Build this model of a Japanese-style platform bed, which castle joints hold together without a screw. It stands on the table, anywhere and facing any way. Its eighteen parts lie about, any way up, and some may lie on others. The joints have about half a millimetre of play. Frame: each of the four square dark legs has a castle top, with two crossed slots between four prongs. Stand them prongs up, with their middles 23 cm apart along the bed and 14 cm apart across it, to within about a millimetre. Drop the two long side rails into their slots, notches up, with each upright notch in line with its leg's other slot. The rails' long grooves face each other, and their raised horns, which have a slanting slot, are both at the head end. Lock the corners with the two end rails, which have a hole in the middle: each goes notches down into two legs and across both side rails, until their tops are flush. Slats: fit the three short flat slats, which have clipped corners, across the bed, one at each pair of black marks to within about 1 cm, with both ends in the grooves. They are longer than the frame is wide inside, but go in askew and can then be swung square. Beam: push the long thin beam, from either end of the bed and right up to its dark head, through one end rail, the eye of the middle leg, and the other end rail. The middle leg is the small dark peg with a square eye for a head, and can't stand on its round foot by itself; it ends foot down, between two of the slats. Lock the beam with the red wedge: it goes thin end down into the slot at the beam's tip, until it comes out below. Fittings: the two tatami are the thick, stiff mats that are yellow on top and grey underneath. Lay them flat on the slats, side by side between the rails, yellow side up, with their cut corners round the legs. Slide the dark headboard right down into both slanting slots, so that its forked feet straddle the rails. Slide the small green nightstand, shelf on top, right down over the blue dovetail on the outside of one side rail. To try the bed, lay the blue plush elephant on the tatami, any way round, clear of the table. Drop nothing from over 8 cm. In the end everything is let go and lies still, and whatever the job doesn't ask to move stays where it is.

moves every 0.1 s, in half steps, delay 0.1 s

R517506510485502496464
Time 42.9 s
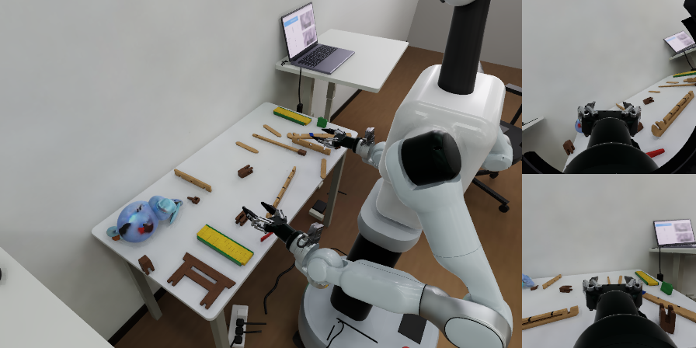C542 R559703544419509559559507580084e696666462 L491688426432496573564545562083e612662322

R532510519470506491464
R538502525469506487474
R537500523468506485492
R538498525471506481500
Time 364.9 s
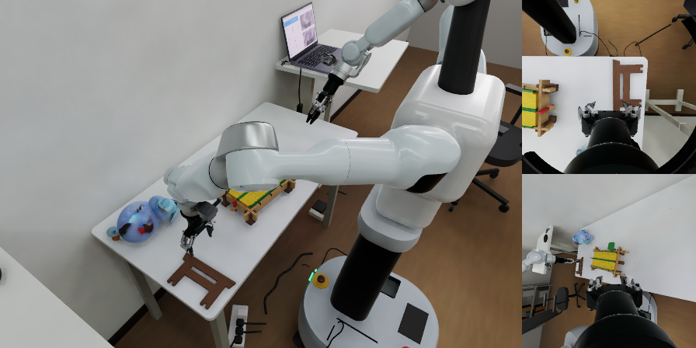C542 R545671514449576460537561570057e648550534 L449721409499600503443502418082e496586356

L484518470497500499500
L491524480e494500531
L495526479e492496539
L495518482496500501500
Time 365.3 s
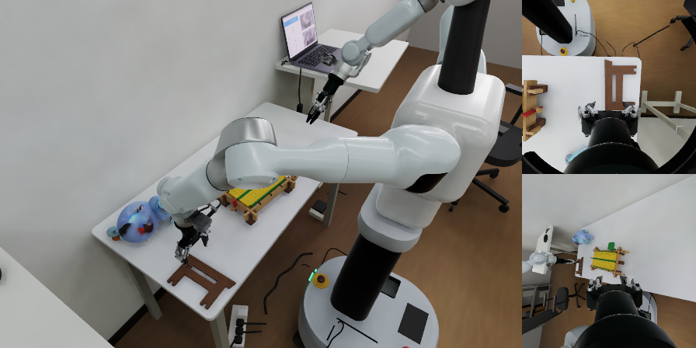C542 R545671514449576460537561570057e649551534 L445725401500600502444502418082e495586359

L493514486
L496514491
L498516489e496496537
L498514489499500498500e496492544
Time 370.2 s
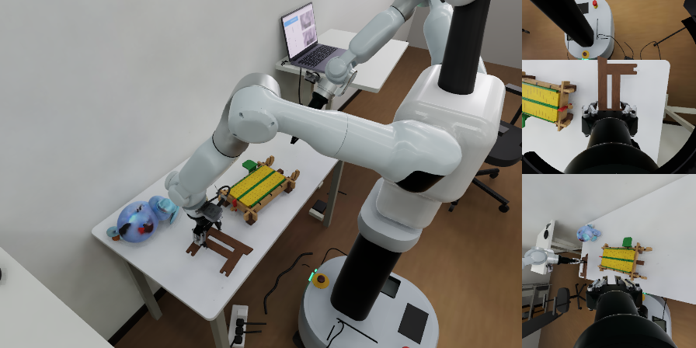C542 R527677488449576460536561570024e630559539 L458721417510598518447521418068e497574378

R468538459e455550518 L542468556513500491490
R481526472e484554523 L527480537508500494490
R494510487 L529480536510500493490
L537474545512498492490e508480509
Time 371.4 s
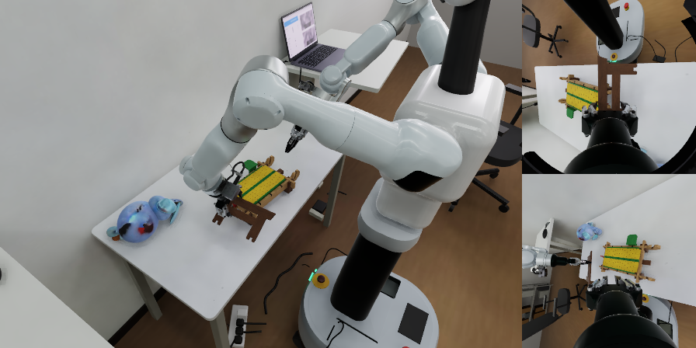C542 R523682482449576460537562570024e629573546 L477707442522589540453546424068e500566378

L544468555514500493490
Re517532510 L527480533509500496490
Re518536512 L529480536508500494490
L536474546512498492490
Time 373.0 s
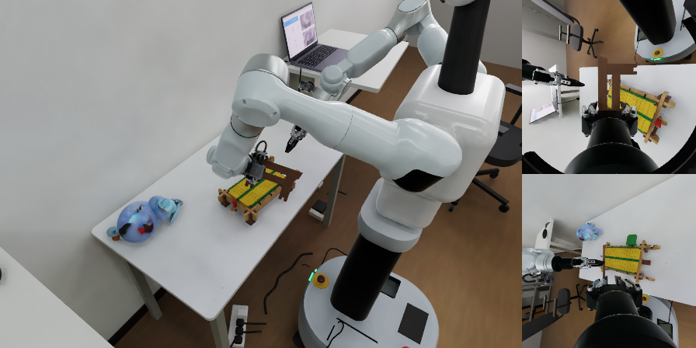C542 R523682482449576460537562570024e634584549 L502693476535567565466574442068e499568382

L521496524507500496490
Re508524504 L519496521505500497490
Re511526505 L514498517505500497490
L513496515
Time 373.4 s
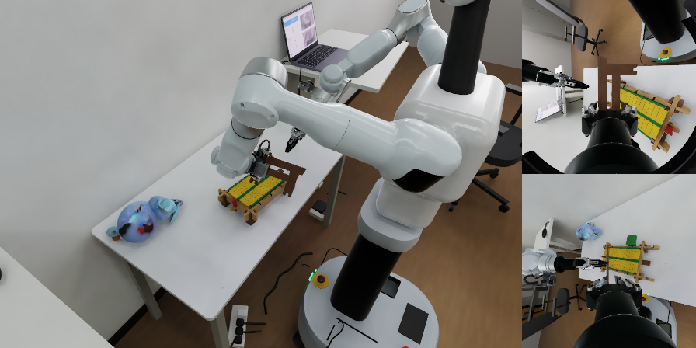C542 R522681483449576460536561570024e635585549 L506693480536564568468577445068e498570383

L511498512503500498490
L510496515
L512496514503500498490
Re507520503 L509496511
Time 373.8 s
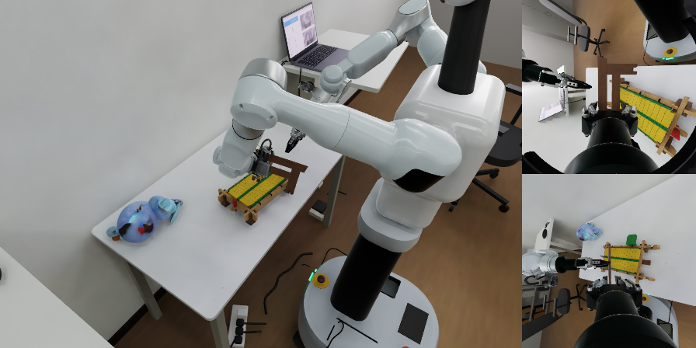C542 R523682483449576460537562570024e635587549 L508692483537562569469579446068e498571384

Re507518503 L507500503
L504500502
L504498502
L504498502
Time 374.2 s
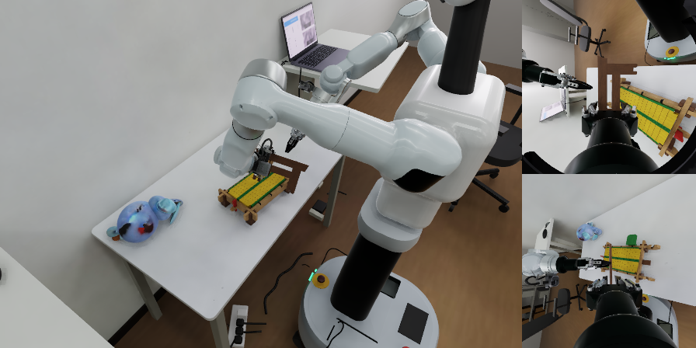C542 R523682483449576460537562570024e636588550 L508692484537561570469579447068e498571384

hold
hold
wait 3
R490514492
R484526487
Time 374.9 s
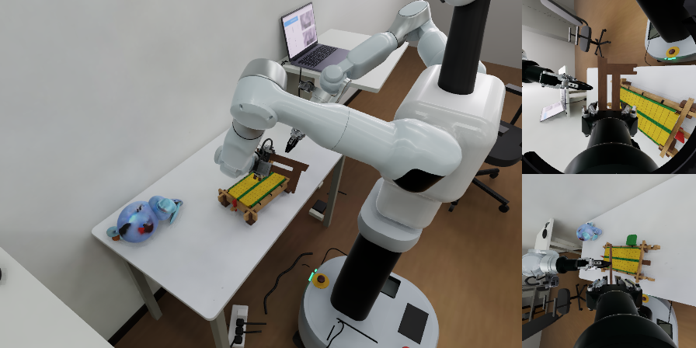C542 R522682483449576460537562570024e636589550 L509692484538561570470579447068e498571384

R486528483
R489524483
R489520488e484528501
R491516487e489530502
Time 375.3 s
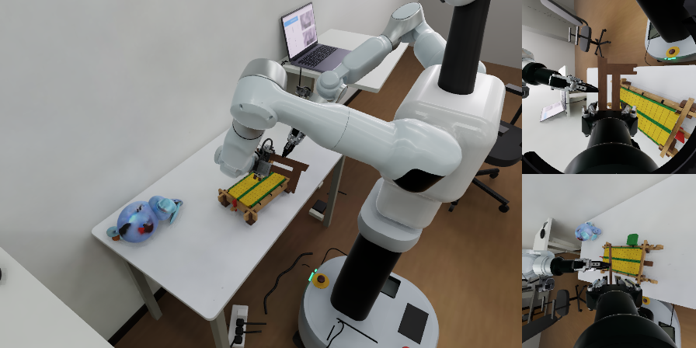C542 R519686481449576460537561570024e631591550 L509692484538561570470579447068e498571385

R492514488
R494512492
R493510493
R492510491
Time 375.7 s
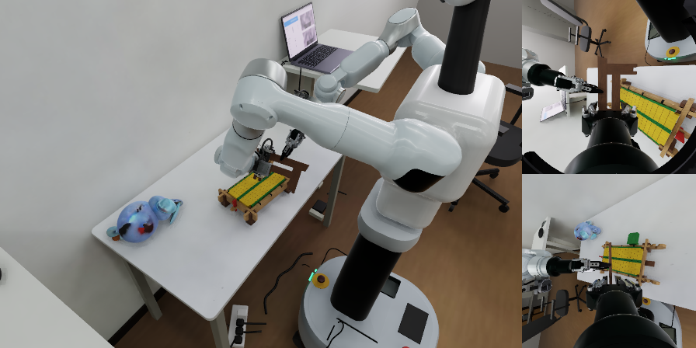C542 R518689479449576460537561570024e629595550 L509692484538561570470579447068e498571385

R492510491e493524500
R494506492e498522501
R500504493
R502502499499500498476
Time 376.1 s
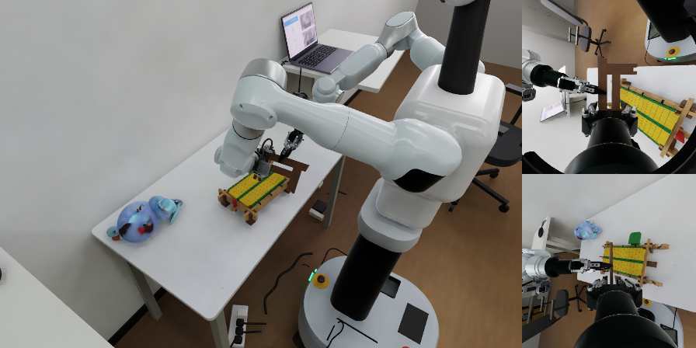C542 R517690478449576460537562570024e628597550 L509692484538561570470579447068e498571385

R500500500500500500476
R498498501500500500485
R498500501500500500493
R500500500500500500493
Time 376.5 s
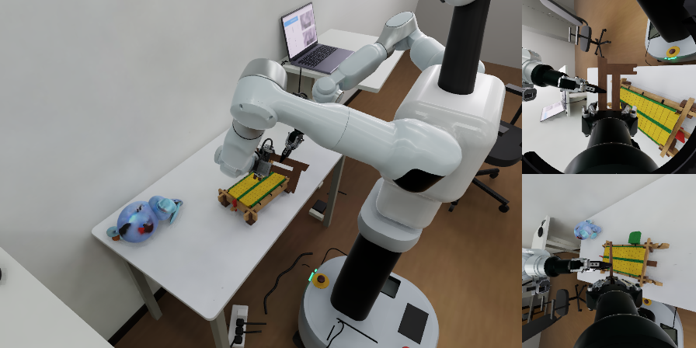C542 R517690478449576459537562570008e628598550 L509692484537561570470579447068e498571385

R500500500500500500493
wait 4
L499500498500500500515
L499500498500500500515
L500500500500500500513
hold
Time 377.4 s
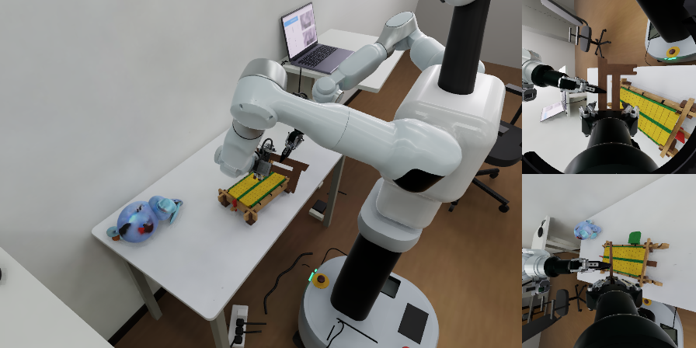C542 R517690478449576460537562570008e628598550 L509692484538561570470579447077e498571385

hold
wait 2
L493492490
L488482479
L480470463
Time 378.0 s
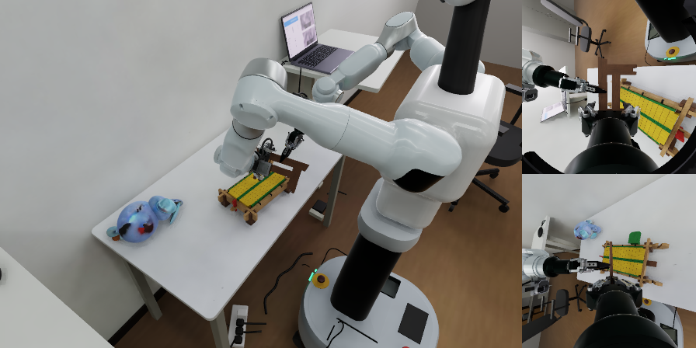C542 R517690478449576460537562570008e628598550 L508691483538561570469579447081e498570383

L476462453
L483476471
L493492490
hold
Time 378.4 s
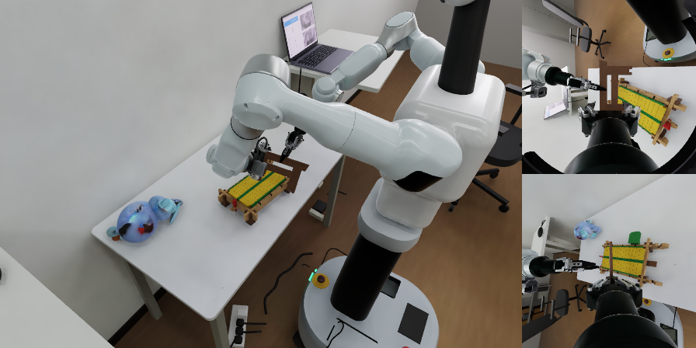C542 R517690478449576460537562570008e628598550 L504685477537561570469579447081e500566377

hold
hold
R508498530508506494493 L485498488496506505500
R516496559517512489493 L469496480494510509500
R511492560515512490493 L461492485495508511500
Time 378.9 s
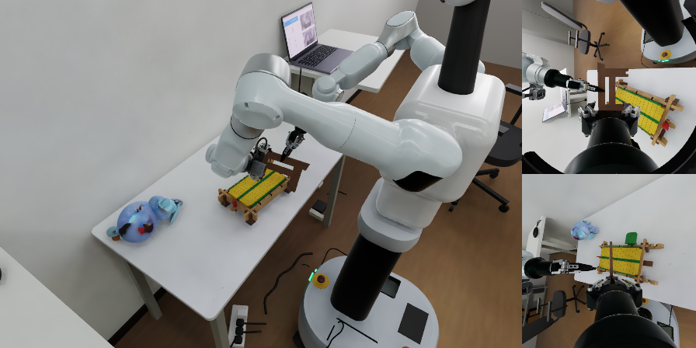C542 R518691482451579464541557571008e629597550 L504685475539563568467578447081e500566377

R511490560513510491493e523504502 L464502490495510513460
R517494568517512489493e524510503 L464510493491514516460
R516492574517516489493 L461512495490516517460
R509494542510510493493 L473506499493510512474
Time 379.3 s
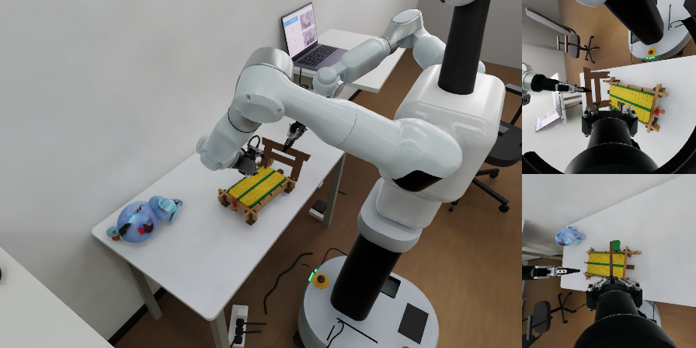C542 R522690495455587478551545573008e632596550 L497686472538570560455571446046e501564380

R506492544513508494493 L473508499493508512485e508490538
R514496563517512489493e507510500 L467514493490514514494e511488548
R515494572518514488493e508514502 L458514495489516519500
R508496540508508494493 L470508498493508512500
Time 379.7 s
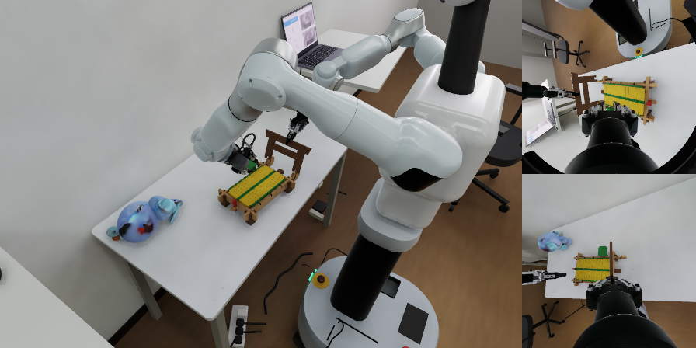C542 R524690507461592491559533574008e633595550 L492688471537577553444564447026e502562387

R505524528507506496493 L468512495490514514500
R502550532510508493493 L453520491486522522500
R505542521507506493493 L442520496486524526500
R504518502e496528501 L441520494485524524500
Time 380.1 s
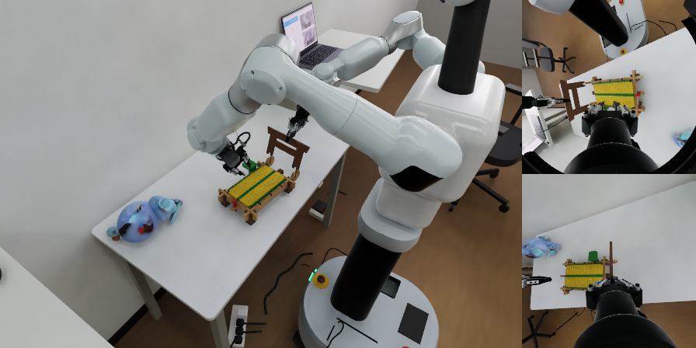C542 R525694514464593499565526572008e632598550 L485691470533585542430551450026e504562394

Re506528501 L441522491483524526500e511508553
L441522494485524527500
R501504502 L442522493483524526500
L442520493485524524500
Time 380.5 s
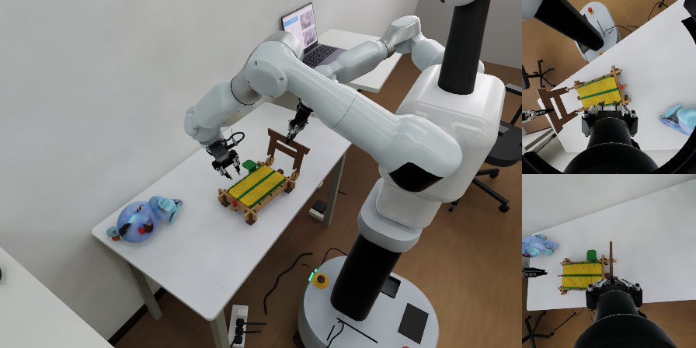C542 R525696514465594499565525572008e632601550 L474696467522594526414532459026e506564403

L441520494485524524500
Re504518499 L441522494485524524500
Re506522501 L443522495483524526500e502522525
L445522494483526526500e501522519
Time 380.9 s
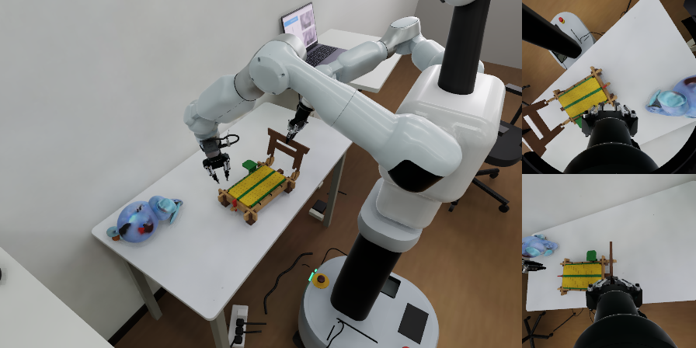C542 R525695514465594500565525572008e632602550 L462700465509599512404512473026e508567411

L448520499487524523500
L446520498486524526500
L445522494483526526500
L447522492483526526500e498528516
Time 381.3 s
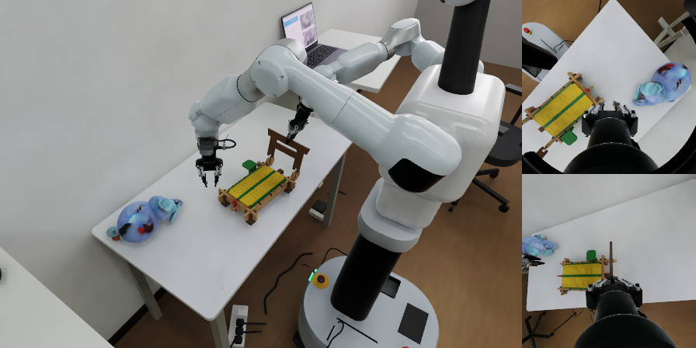C542 R525696514465594499565525572008e632603550 L451704463492600500401492491026e508571416

Re504520499 L445522494485524524500e493530507
Re504522499 L450522497487524523500
L447522497485524524500
L451522495484524523500
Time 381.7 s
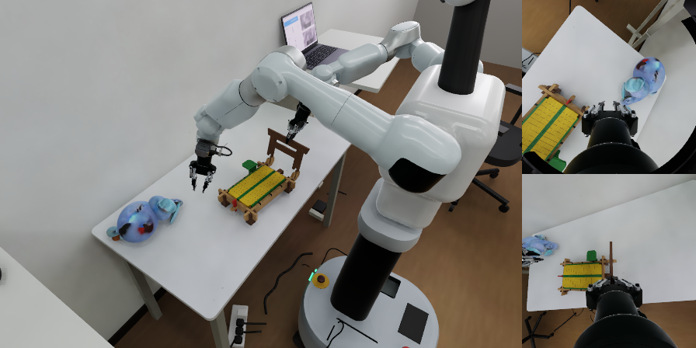C542 R525695514465594499565525572008e633605550 L441708461475597493403476508026e509576419

L448522491484524523500e492534503
L454520492486522522500e486534493
L473520499495514513500
Re504518499 L481518501497508507500
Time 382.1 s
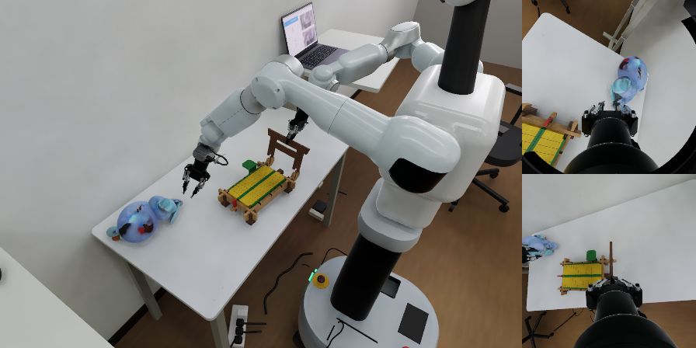C542 R525696514465594499565525572008e633606550 L431712459457589488412462529026e508582421

Re504520499 L482518498496504505500
L484518498498504504500
L489514502e484522484
L487510499499502503500e484522480
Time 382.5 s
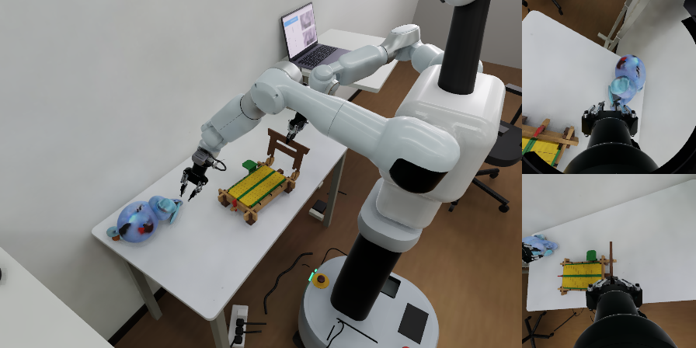C542 R525696514465594499565525572008e633608550 L428715459453588488415459533026e507586422

L490512499499500503500
L492514503
L489512502499504503500
Re502514499 L491506501
